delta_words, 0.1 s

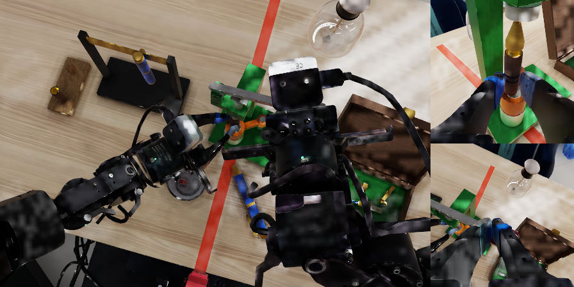R 97 506 166, 10 64 76, 97 -23 7, 0. L 25 715 196, 85 16 50, 51 0 -86, 16. Camera 818, 0 98 22, 100 0 0

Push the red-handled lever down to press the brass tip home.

R tipaway 0 L near 1 tipnear 1 tipleft 1 close 16
